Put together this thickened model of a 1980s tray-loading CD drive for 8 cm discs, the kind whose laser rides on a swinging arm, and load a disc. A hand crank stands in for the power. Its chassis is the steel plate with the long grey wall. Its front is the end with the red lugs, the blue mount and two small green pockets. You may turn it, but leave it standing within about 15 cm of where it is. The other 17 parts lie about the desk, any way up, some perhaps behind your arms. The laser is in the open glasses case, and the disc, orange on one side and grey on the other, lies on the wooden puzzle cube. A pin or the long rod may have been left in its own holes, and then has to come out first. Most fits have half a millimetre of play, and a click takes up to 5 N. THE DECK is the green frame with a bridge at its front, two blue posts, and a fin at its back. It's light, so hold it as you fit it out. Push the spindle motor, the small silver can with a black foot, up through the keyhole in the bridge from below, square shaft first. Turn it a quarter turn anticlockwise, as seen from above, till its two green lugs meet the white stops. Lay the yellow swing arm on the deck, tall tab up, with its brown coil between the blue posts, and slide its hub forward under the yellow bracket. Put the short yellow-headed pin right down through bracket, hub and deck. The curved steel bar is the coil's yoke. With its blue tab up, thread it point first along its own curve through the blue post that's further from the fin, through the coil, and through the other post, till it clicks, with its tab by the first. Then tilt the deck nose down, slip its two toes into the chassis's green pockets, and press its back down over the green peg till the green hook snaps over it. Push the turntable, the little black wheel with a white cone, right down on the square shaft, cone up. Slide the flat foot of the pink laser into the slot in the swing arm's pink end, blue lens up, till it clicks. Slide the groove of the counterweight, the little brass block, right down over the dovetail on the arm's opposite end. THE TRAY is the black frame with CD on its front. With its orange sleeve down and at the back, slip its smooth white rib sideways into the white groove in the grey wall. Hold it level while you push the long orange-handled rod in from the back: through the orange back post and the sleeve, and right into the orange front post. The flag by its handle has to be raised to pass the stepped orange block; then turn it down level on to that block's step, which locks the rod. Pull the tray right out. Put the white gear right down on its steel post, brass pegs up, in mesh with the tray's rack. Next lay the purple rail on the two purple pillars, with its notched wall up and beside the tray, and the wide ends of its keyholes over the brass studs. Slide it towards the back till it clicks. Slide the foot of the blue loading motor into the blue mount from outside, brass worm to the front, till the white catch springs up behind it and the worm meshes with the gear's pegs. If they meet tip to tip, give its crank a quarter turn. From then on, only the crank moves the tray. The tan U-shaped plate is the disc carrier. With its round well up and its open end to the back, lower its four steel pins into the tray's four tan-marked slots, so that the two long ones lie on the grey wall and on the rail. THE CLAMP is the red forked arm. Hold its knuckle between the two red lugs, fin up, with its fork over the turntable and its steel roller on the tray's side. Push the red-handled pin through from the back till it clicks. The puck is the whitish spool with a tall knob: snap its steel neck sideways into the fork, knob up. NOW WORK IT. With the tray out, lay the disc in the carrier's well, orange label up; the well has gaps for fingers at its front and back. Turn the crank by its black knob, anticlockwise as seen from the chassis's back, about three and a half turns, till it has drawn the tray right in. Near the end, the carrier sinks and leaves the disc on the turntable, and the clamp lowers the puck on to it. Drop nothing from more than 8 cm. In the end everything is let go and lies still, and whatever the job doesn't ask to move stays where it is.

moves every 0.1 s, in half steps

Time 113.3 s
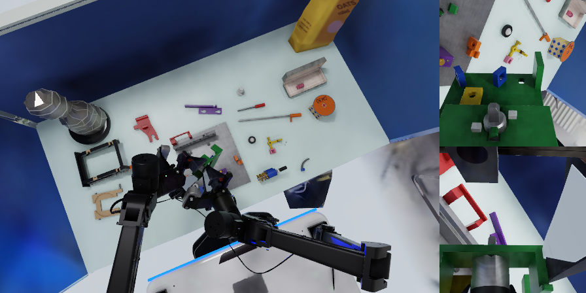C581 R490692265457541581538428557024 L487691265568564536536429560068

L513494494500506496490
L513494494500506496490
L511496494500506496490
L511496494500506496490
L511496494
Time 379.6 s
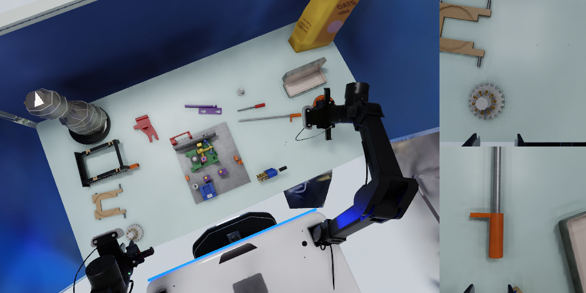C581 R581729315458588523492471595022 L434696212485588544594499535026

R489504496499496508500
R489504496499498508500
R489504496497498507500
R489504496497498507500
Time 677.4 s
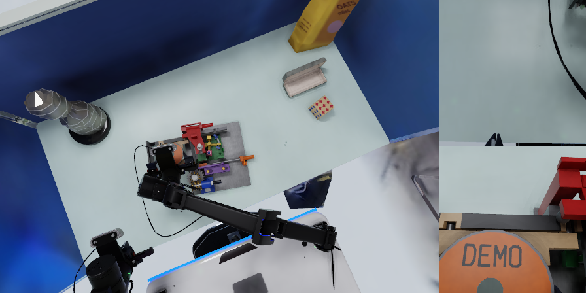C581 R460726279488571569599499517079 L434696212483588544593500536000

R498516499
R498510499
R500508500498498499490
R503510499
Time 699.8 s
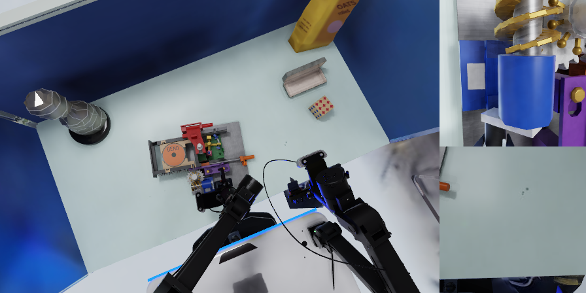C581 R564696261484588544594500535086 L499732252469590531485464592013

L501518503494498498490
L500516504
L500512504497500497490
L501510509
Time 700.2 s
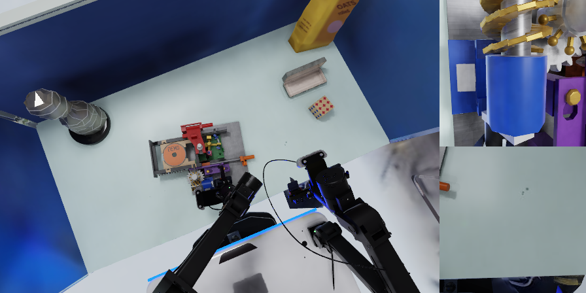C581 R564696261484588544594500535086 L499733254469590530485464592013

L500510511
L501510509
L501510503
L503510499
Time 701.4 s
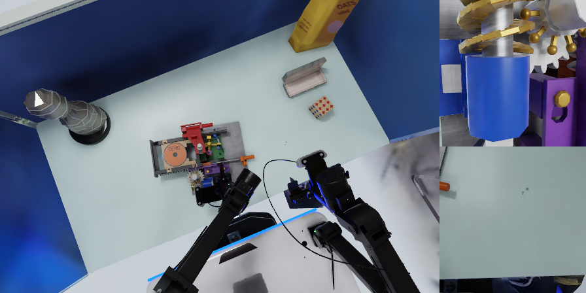C581 R564696261484588544594500535086 L498733256469591529485465593013

L493486534507498498490
L493478536511498500490
L492472538514496501490
L492466531512496502490
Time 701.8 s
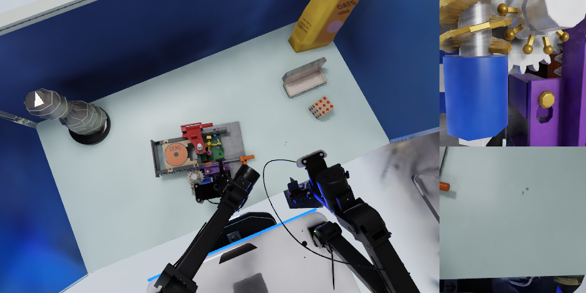C581 R564696261484588544594500535086 L498732259470591528484467593013

L492460531514498503490
L492454525516498502490
L496456516514500503490
L497452507512500502490
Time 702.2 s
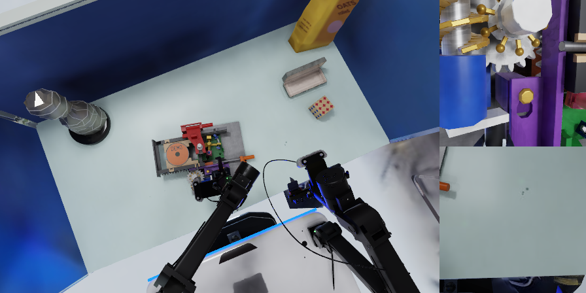C581 R564696261484588544594500535086 L498729260470591529484465592013

L498454499509500504490
L499458491507500503490
L500460485506500502490
L500470485
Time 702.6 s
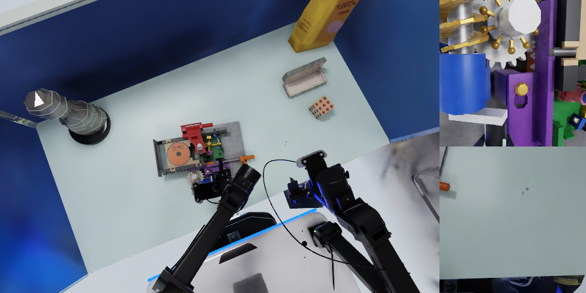C581 R564696261484588544594500535086 L498725259470590531485464592013

L501480486
L502486484501500503490
L504488478497500501490
L506490474
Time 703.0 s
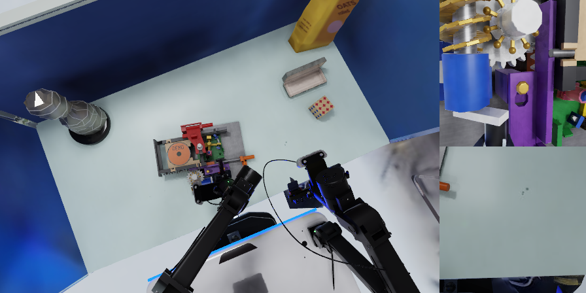C581 R564696261484588544594500535086 L498725259470590532485462591013

L505494470494500500490
L506494472494500498490
L505496476494500498490
L504496478494500500490
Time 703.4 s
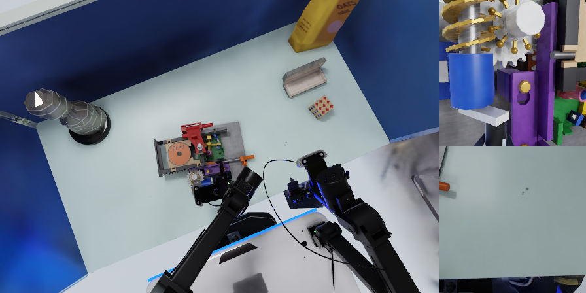C581 R564696261484588544594500535086 L498724258469589533485462591013

L504498478494500500490
L504498478494500500490
L504498478494500500490
L505498483494500498490
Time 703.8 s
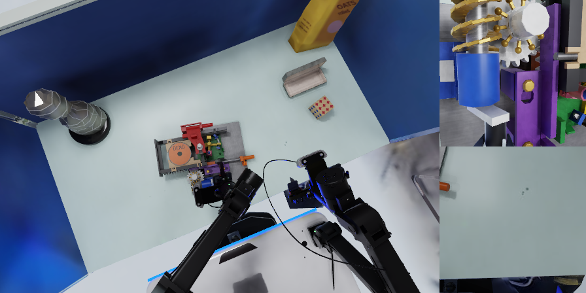C581 R564696261484588544594500535086 L498723257469590532485462591013

L502500488
L502502494
L501502496
hold
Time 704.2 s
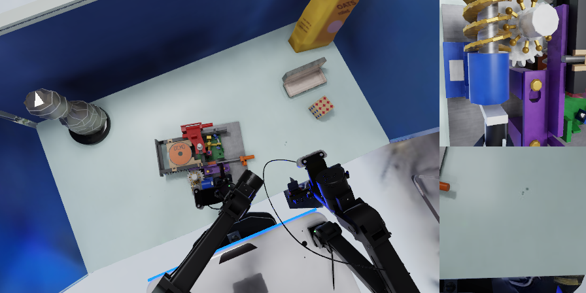C581 R564696261484588544594500535086 L499723255470590530485464592013

hold
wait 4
L502498494
L504494489502500501490
L506502479
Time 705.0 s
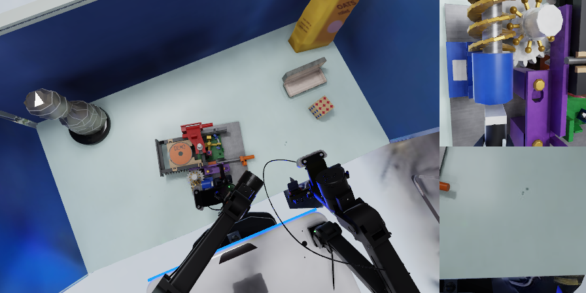C581 R564696261484588544594500535086 L499723255470590531485464592013

L506510472498502499490
L505514481
L506510490502502501490
L505512491
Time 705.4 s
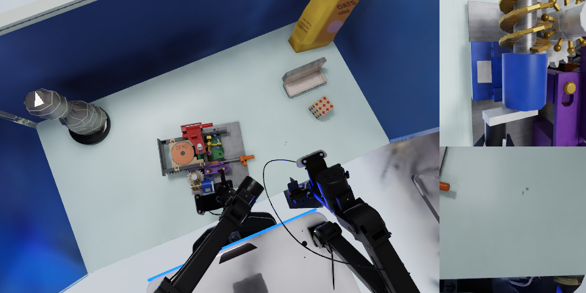C581 R564696261484588544594500535086 L499727250470591529485466593013

L505516491500500500490
L505520493
L504520495
L504522501
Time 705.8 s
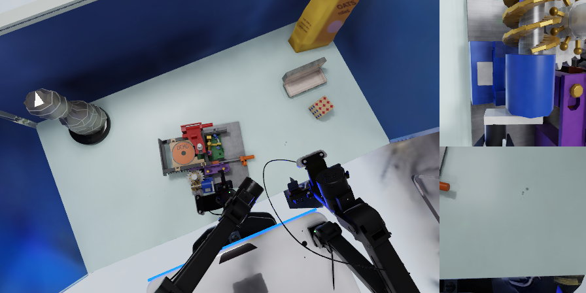C581 R564696261484588544594500535086 L499729250470591530485464592013

L502524507
L501524513
L501516513498500499490
L499514513
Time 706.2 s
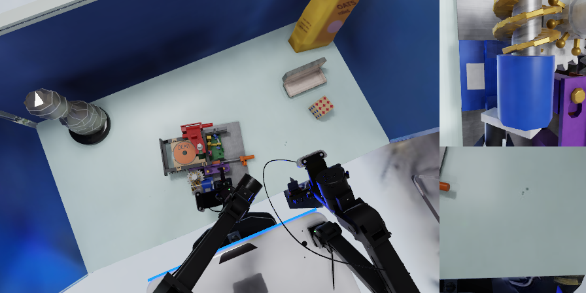C581 R564696261484588544594500535086 L499732253470591530484465592013

L499510514
L498508516502500501490
L497506518
L496504520
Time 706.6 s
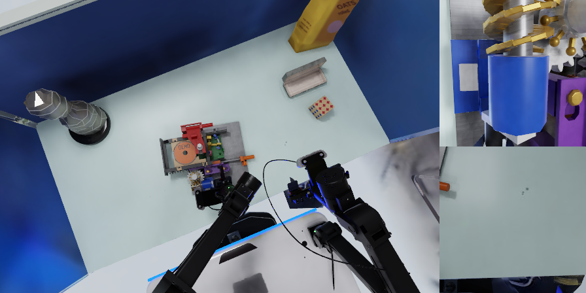C581 R564696261484588544594500535086 L499733254470591529484465593013

L496504520
L498502516
L499502514
L498502512506500502490
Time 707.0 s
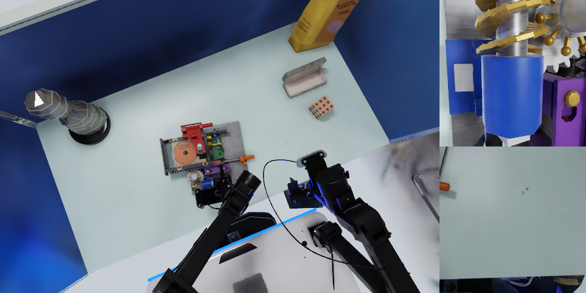C581 R564696261484588544594500535086 L499733254470591528484466593013

L497502514506500502490
L497502514506500502490
L498502512
L498502512
L495496524507498503490
L491492535510498502490
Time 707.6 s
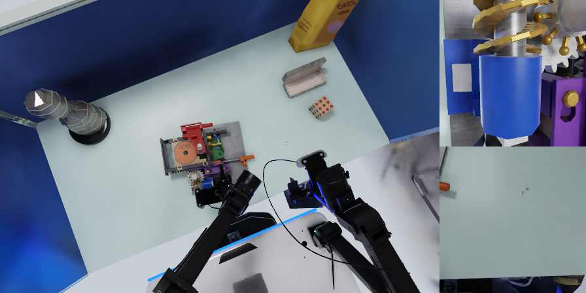C581 R564696261484588544594500535086 L499733255470591529485466593013

L490486541512498502490
L491478546512498502490
L490470548516498504490
L487462549517498505490
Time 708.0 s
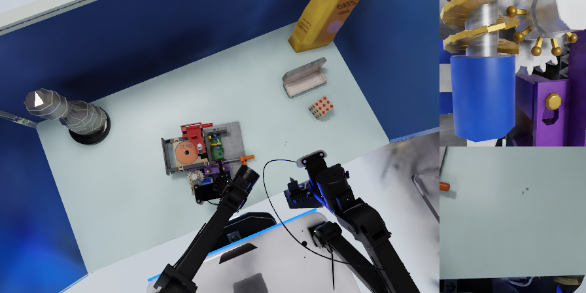C581 R564696261484588544594500535086 L498732258471592527483467593013

L488456542519498507490
L489454534517500507490
L491454524514500508490
L492454520514500508490
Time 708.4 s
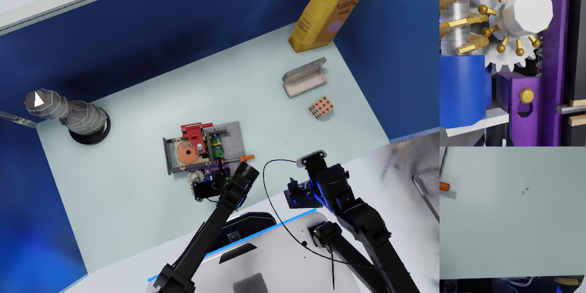C581 R564696261484588544594500535086 L498729260471591529483465592013

L493454512512500507490
L495456507512500507490
L496456499511500504490
L498462493511500504490
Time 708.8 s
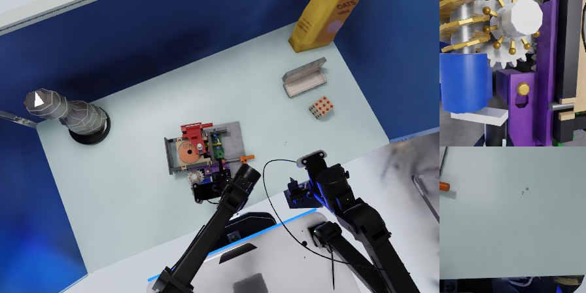C581 R564696261484588544594500535086 L498724259470591530484464592013

L497472497509500505490
L498480499507500505490
L498486499505500504490
L500488496
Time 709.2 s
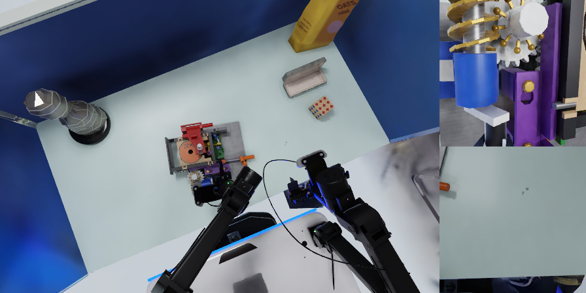C581 R564696261484588544594500535086 L498723257470591530484464592013

L501490492504500501490
L502494490
L500494496
L501494498
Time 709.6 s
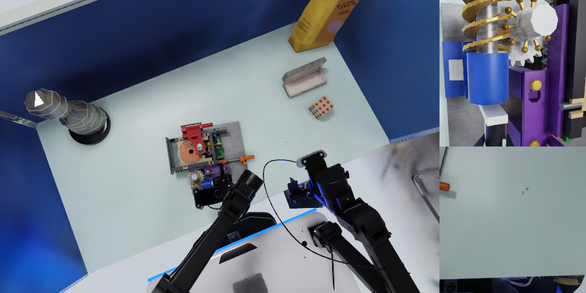C581 R564696261484588544594500535086 L499723255470590531484464592013

L499494504
L499494504
L499494504
L499494504
L499494504
L499494504
L499496504
L499496504
L499496504
L499496504
L499496502
L499496504
L499496504
L499496504
L499496504
L499496504
L499498504
L499502491499500502490
L501504481497502501490
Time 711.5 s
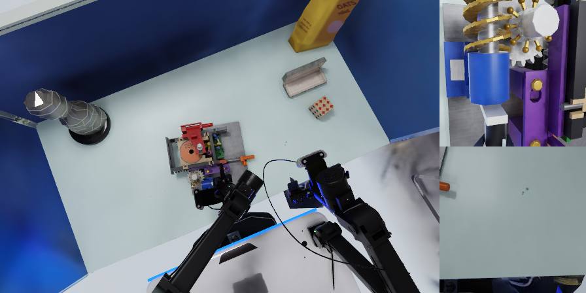C581 R564696261484588544594500535086 L499723255470590531484463592013

L502512473496502500490
L507518466492502499490
L506526468489502500490
L505530472490502498490
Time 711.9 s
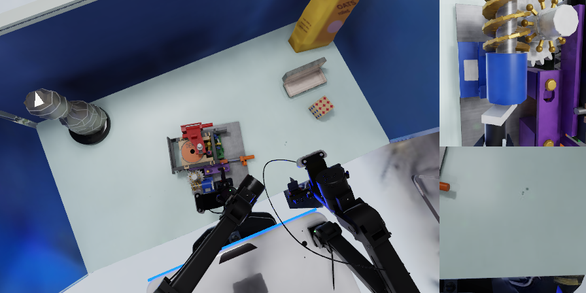C581 R564696261484588544594500535086 L499724252469590531485463592013

L504536474490502498490
L504536478490502498490
L503534486492500499490
L502536490493500497490
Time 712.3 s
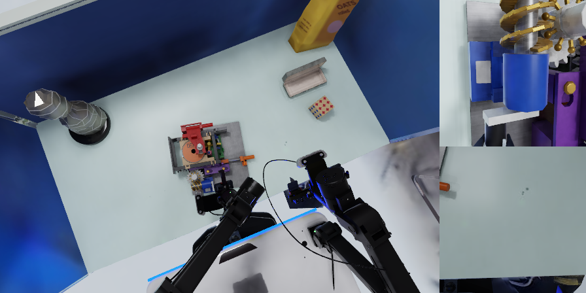C581 R564696261484588544594500535086 L499728250469590530485464592013

L501540496493500497490
L500540500492500499490
L497534507494500498490
L496528509
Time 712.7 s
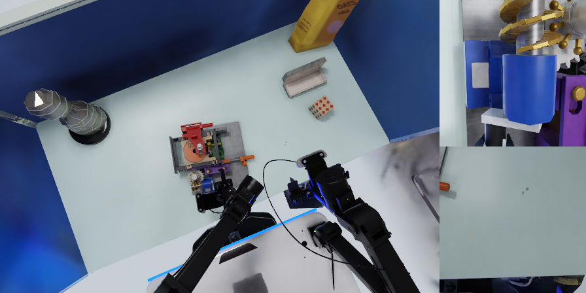C581 R564696261484588544594500535086 L499731252469590530485464592013

L496524509
L498522510
L498518512498500499490
L497514514
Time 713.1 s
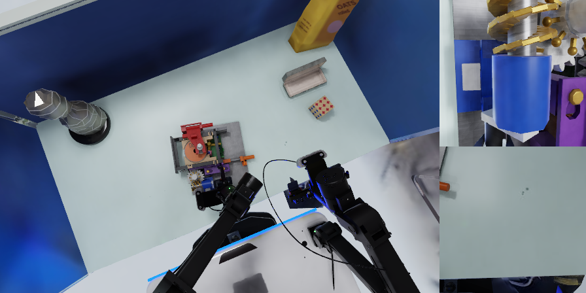C581 R564696261484588544594500535086 L499733253469590529484465592013

L496512516
L498512512
L496510509
L498510506
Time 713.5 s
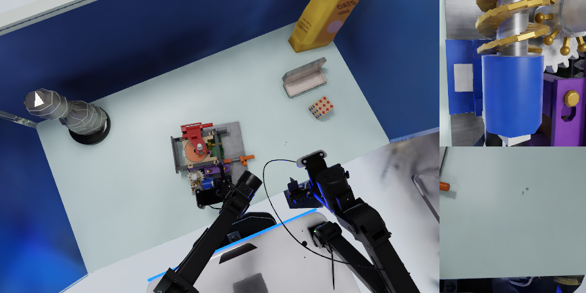C581 R564696261484588544594500535086 L499733255469590529484465592013

L498510506
L498510506
L498510506
L499510504
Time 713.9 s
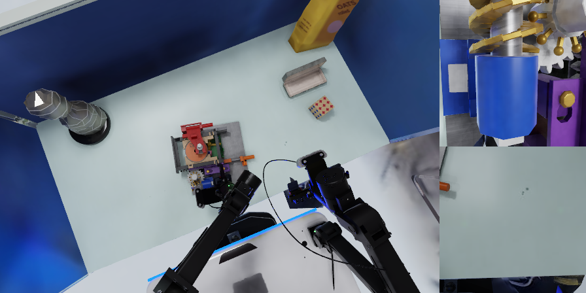C581 R564696261484588544594500535086 L499733255469590530484464592013

L500510500
L500508500
L501508498
L501508496
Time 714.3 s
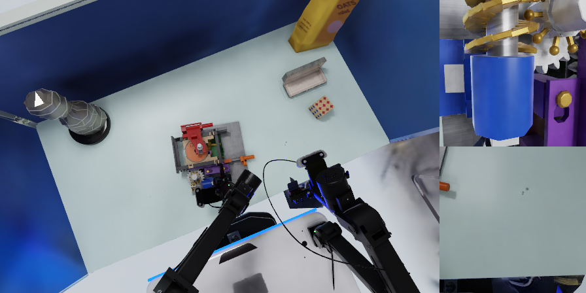C581 R564696261484588544594500535086 L498733256469590530484464592013

L501508496
L501508496
L501508496
L499502508501500498490
L497498518
L496490526504498500490
L494486528
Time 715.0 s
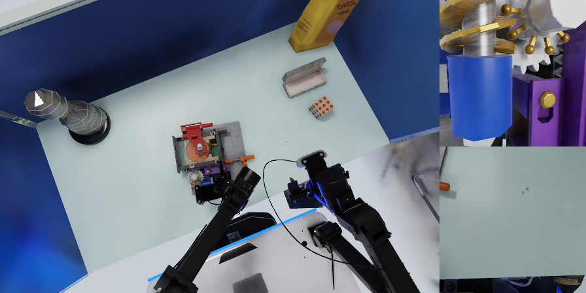C581 R564696261484588544594500535086 L498732258469590530484463592013

L495482524504500500490
L494474528509500499490
L494470526508498501490
L493464523510500502490
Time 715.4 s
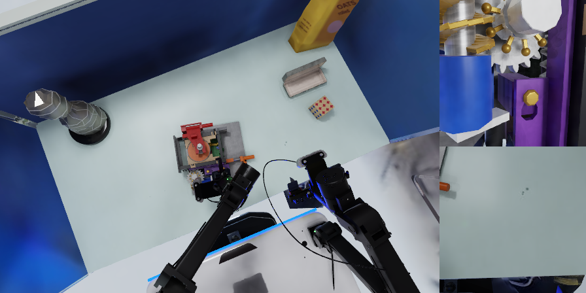C581 R564696261484588544594500535086 L498730260469590530483464592013

L495462517510500502490
L495460513510500502490
L498456506509500504490
L498456499507500503490
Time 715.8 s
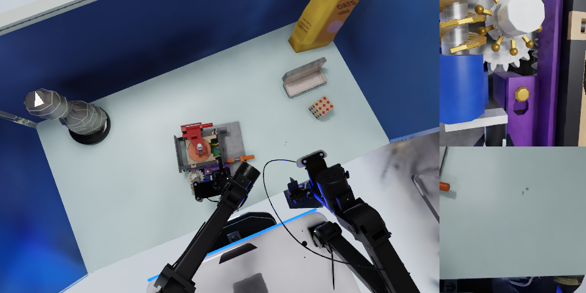C581 R564696261484588544594500535086 L498727261470590530484464592013

L499458491507500503490
L500466485506500502490
L501474487
L501482487
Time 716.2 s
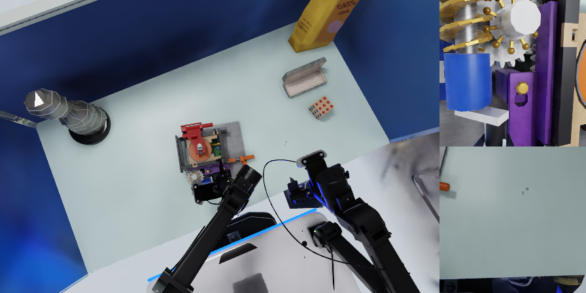C581 R564696261484588544594500535086 L498724259470590531484463592013

L501486486501500503490
L501488481499500502490
L502492477496500500490
L503494475
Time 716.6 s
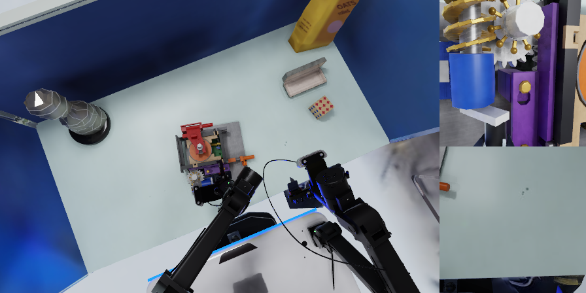C581 R564696261484588544594500535086 L498724258469590532484462591013

L504494478
L504496480
L502496484
L504498484
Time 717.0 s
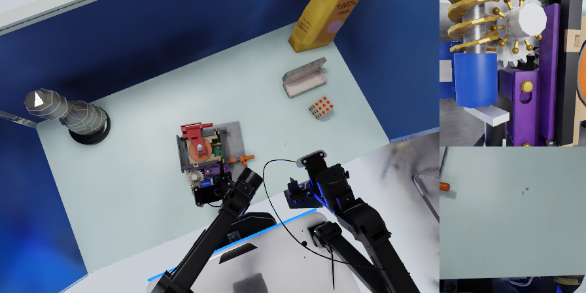C581 R564696261484588544594500535086 L498723257469589532484462591013

L502498484
L502498484
L503498486
L501500492
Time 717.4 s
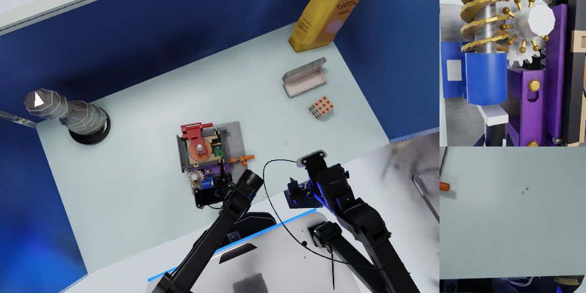C581 R564696261484588544594500535086 L499723256469590531484464592013

hold
hold
hold
hold
L502496494
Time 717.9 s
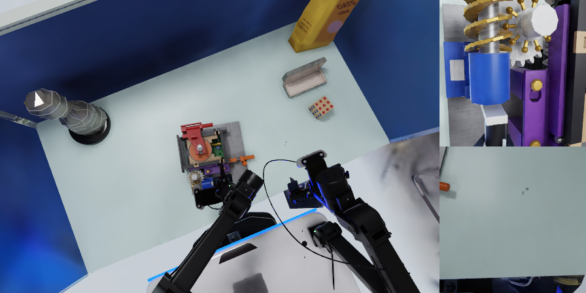C581 R564696261484588544594500535086 L499723255469590530484464592013

L503494486503502499490
L506502479501502498490
L507508481
L506510485502500501490
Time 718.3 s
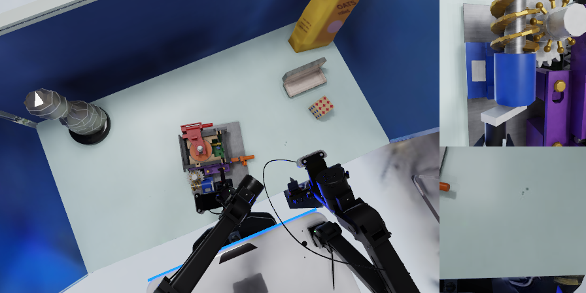C581 R564696261484588544594500535086 L499726251470591528485466593013

L505512487500500500490
L506514490
L506518490
L505520493
